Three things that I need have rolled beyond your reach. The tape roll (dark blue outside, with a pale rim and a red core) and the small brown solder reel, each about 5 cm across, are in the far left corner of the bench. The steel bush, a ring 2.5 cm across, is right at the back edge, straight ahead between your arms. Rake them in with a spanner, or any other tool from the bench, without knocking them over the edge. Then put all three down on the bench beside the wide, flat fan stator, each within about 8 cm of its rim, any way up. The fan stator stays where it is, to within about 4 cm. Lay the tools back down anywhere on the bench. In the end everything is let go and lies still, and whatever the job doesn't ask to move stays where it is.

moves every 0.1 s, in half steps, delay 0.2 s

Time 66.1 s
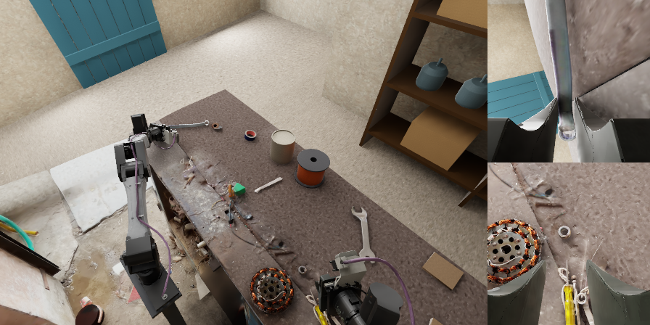C546 R549677321482541589598500520042 L403710516545537581498591459016

L515420449473466474490
L525434450471468472490
L528448450470468471490
L525462453470468471490
L522468453470466471490
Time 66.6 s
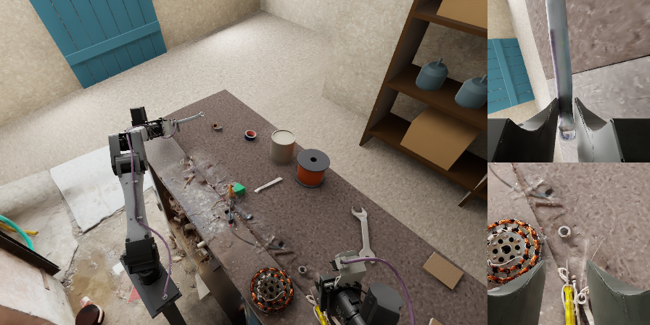C546 R549677321482541589598500520042 L402703507532549581522580444016

L519470453471466469490
L521468455471466469490
L521466455472466471490
L523460459474466472490
L523450464477466472490
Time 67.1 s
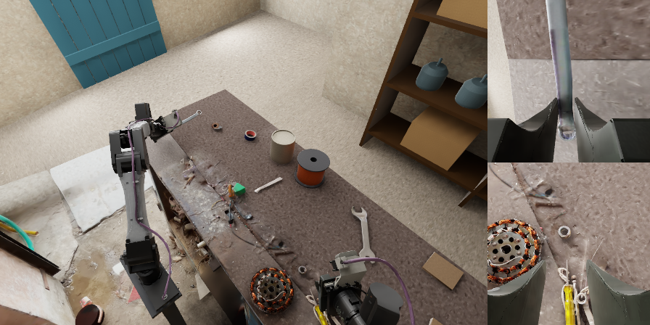C546 R549677321481541589598500520042 L405705499525562575546560435016

L522440471480466472490
L522442471481466473490
L522444471481466473490
L522450471480466472490
L524456473480466472490
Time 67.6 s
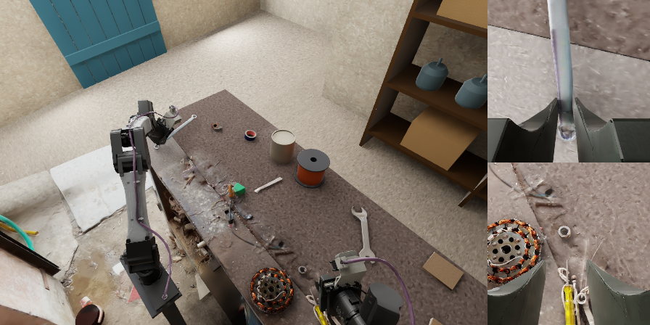C546 R549677321481541589598500520042 L407708489519577561572532438016

L524472478480470475490
L524494478478474476490
L520508486484482481490
L519526487486488485490
L516530487488492490490
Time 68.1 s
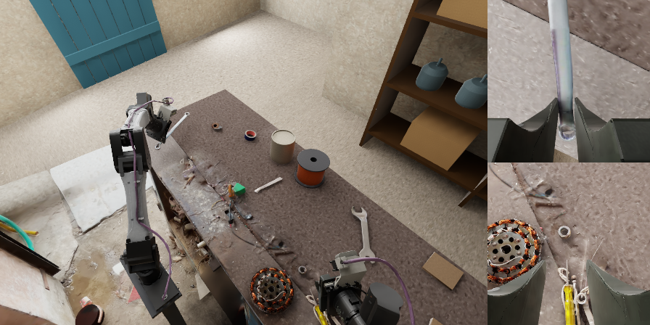C546 R549677321481541589598500520042 L409703484518582554587512452016

L515524489489494491490
L513520491491496492490
L515512492492500493490
L514512493492500493490
L512516495494500495490
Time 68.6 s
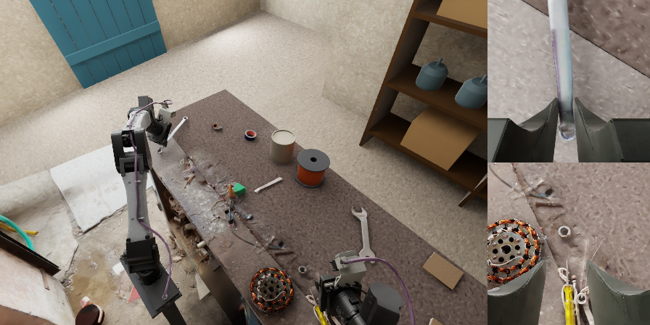C546 R549677321481541589598500520042 L409708483519584551591505458016

L512516495495500493490
L512512495495502496490
L512508495495504496490
L511508494497504497490
L512506492497504497490
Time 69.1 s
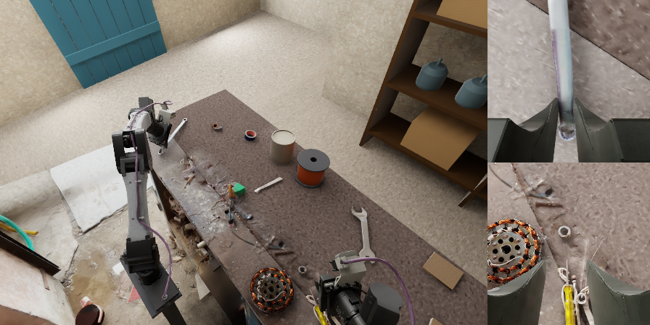C546 R549677321481541589598500520042 L410709483519585549592503460016

L512506492497504497490
L512506492497504497490
L512506492497504497490
L512506492497504497490
L509506492497504497490
L507506492
L504504493
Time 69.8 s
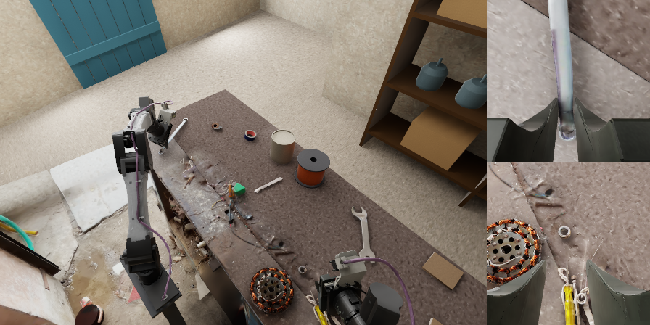C546 R549677321481541589598500520042 L410710483520585549591502460016

L502504494
L501502496
hold
hold
hold
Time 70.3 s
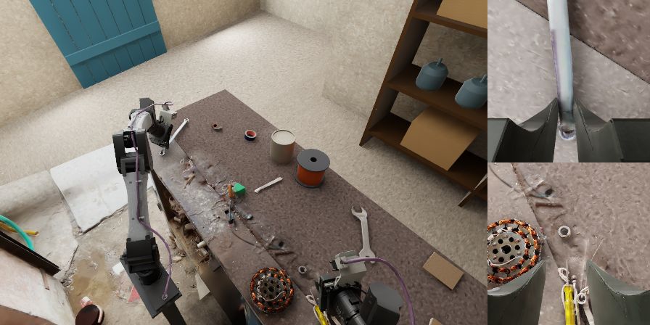C546 R549677321481541589598500520042 L411711482521585548591501459016

L498498499500500500526
L498498499500500500526
L499496502500500500521
L498492506
L496492507
L496490510
L496490510
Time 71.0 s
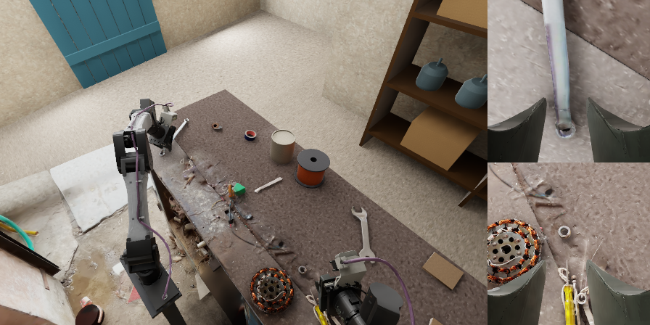C546 R549677321481541589598500520042 L412712481522586546591499458041

L496476507
L495466503
L500432500504498498500
L505398504510498498500
L527398521521496494533
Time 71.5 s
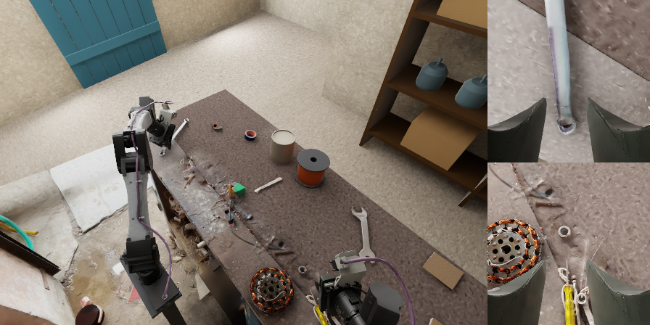C546 R549677321481541589598500520042 L411709481522586547591500458041

L550406538530496489533
L561424534529496488519
L573450526523496486500
L574470527523496483500
L576478529521494481500
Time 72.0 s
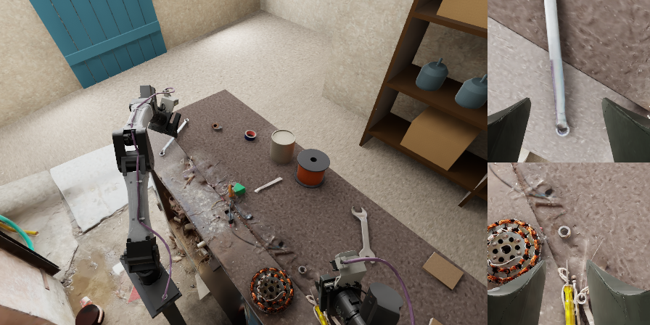C546 R549677321481541589598500520042 L416695487523578558591504458074

L578478526523494480500
L579470528524494481500
L577466527524494481500
L574466530524494481500
L572468530524492481500
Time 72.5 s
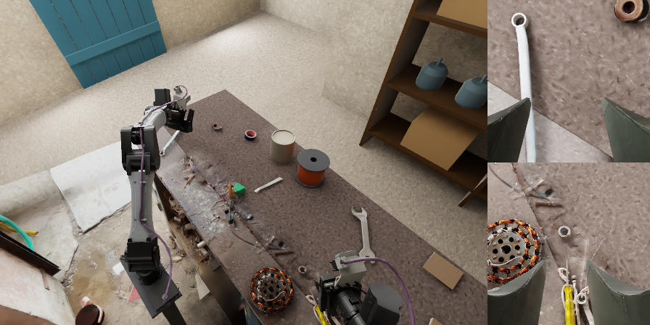C546 R549677321481541589598500520042 L432693496529563572591505459074

L567474529521492481500
L566494528516490485500
L562516530508490488500
L553542527501490490500
L533552526497490495500
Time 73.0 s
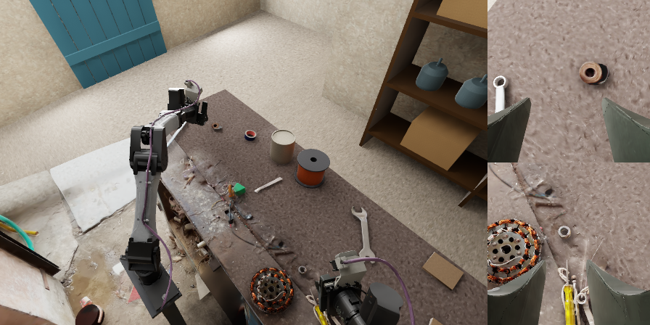C546 R549677321481541589598500520042 L451684506537540584591504458074

L520550525495490496500
L513532527498490499500
L515524526500490497500
L516528519498492499500
L512534513496492499500
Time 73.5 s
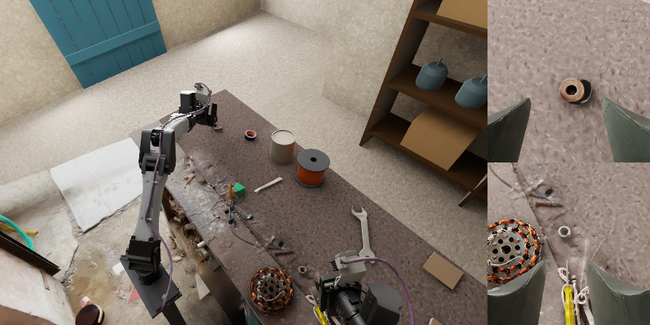C546 R549677321481541589598500520042 L460689510537538585591502459074

L505536512494492500500
L502534513494492500500
L504532514496492499500
L507532514496492499500
L508534509494492498500
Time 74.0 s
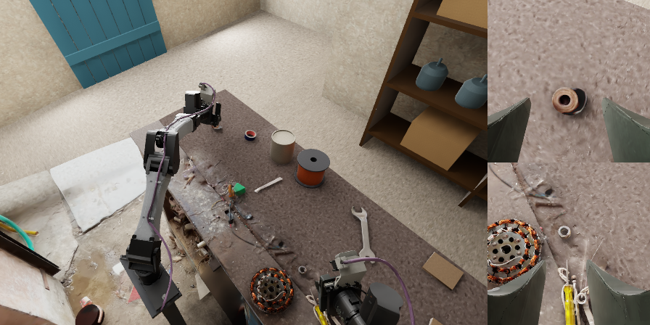C546 R549677321481541589598500520042 L464690513537537585591502459074

L502532507494492498500
L496530505496492499500
L493526505494492500500
L492526503494492500500
L493526505496494499500
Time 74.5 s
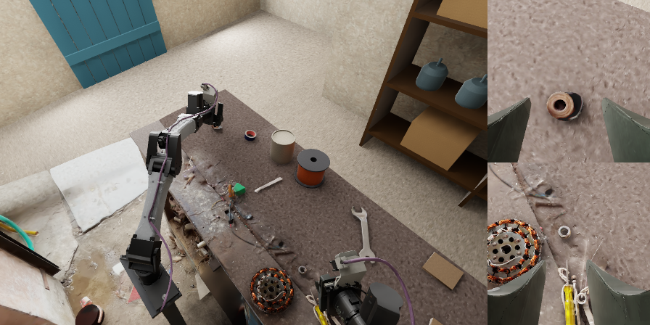C546 R549677321481541589598500520042 L466691514537537585592502460074

L493526505496494499500
L495524503497494500500
L495514503
L499502502
hold
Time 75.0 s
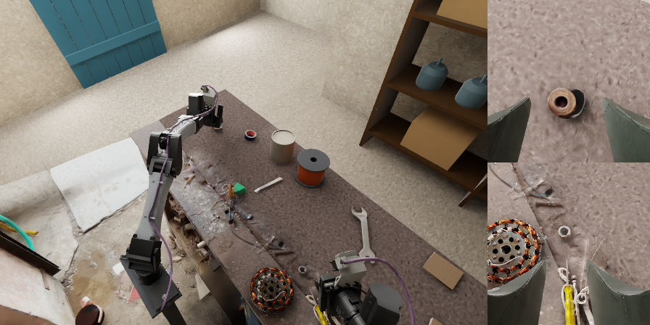C546 R549677321481541589598500520042 L465695514535539585592501462074

hold
hold
hold
hold
hold
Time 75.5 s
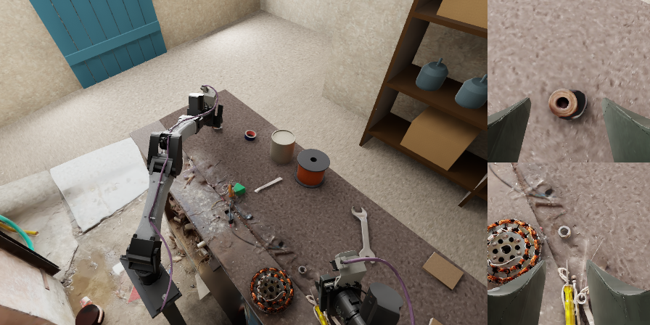C546 R549677321481541589598500520042 L465694514534539586593501463074

L502512504497502500507
L505520510497502500507
L508536515
L509542513
L509536511
L508528509
L503516508
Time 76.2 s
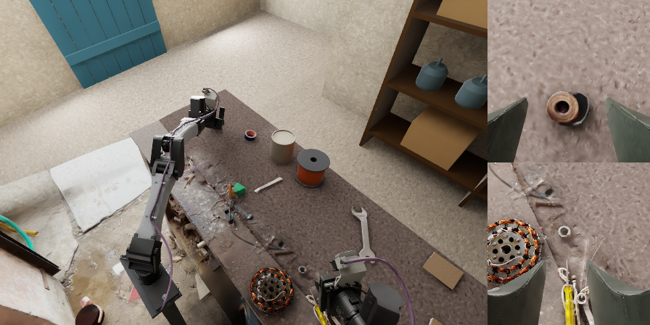C546 R549677321481541589598500520042 L466700516534539585593501463080

L502512507
L502512507
L503510505
L502510504
L502510504
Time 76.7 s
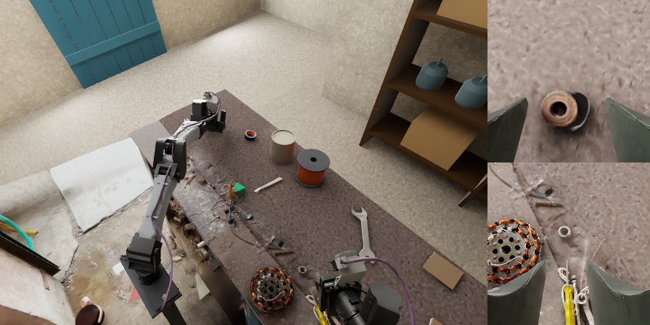C546 R549677321481541589598500520042 L466705517534540585593501462080

L502506504
L502506501
L502504501
hold
L502504501
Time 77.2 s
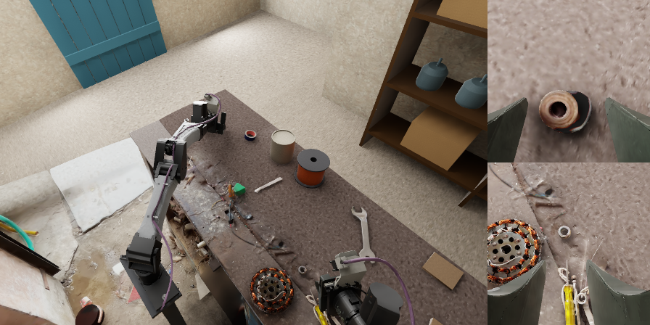C546 R549677321481541589598500520042 L467707518534540585593501462080

L502504501
hold
hold
L502496501
hold
hold
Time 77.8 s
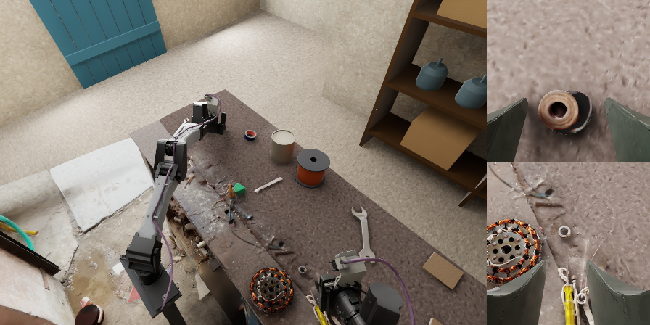C546 R549677321481541589598500520042 L467708518534540585593501462080

hold
hold
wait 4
L498500499499500502460
L500500500499500502460
L499498502500500500460
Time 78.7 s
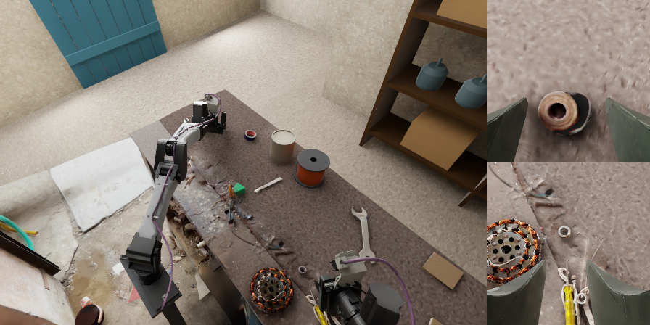C546 R549677321481541589598500520042 L467707518534540585593501462072

L499498502500500500468
L500498500500500500468
L500498500500500500468
L501484493
L503472487
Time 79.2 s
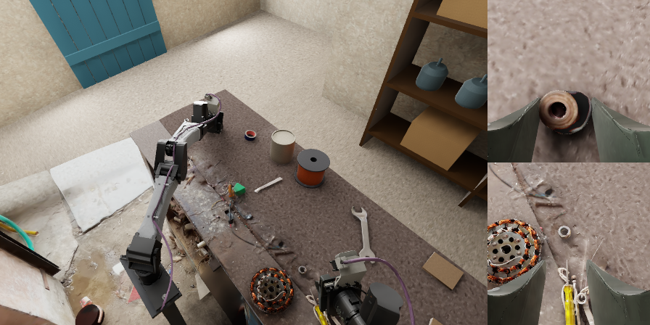C546 R549677321481541589598500520042 L467707518534540585593501462051

L509446471500504500490
L514420456500506500490
L524398436503512500490
L533376422508518499490
L537372418513524498490
L539382418514526496490
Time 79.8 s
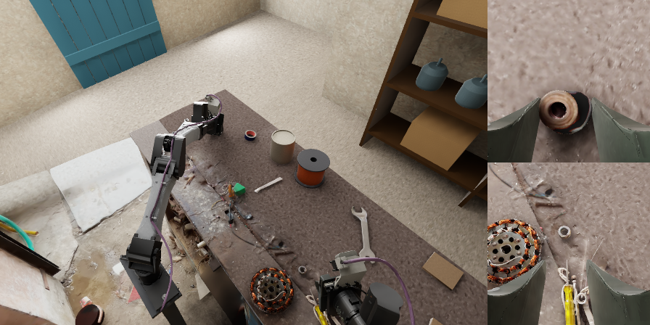C546 R549677321481541589598500520042 L468707512535545582592500461051

L537404418513528498490
L536428412508528499490
L538438411507530501490
L535438417508528499490
L538434416510530498490
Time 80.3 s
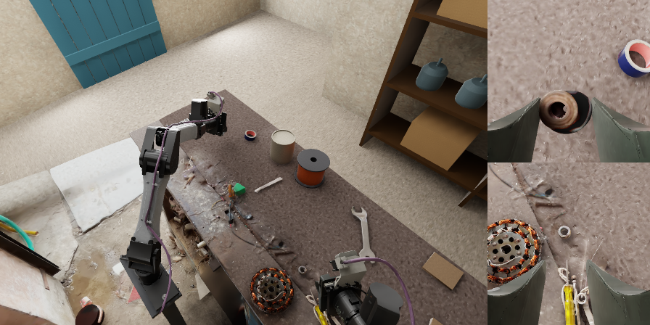C546 R549677321481541589598500520042 L474693495546543577586499449051

L536436412510530498490
L529442430510526498490
L530448426511526499490
L532454417510528498490
L536458404510530498490
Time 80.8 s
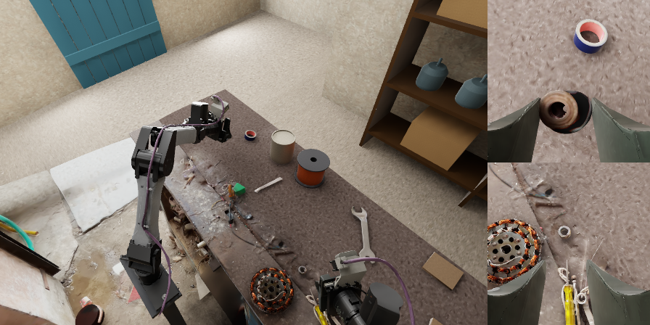C546 R549677321481541589598500520042 L480690481557543570578499437051

L538454401511532496490
L538454401511532496490
L535458401510532498490
L535462401510532498490
L535464398510532498490
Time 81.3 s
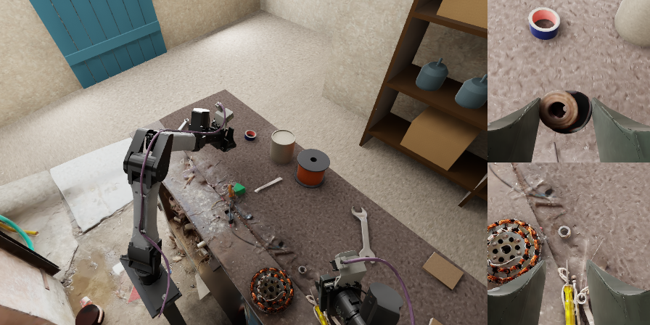C546 R549677321481541589598500520042 L487689464567543560567498426051

L534464400508532497490
L534464400508532497490
L534466400510532495490
L532470396508532497490
L532472396508532497490
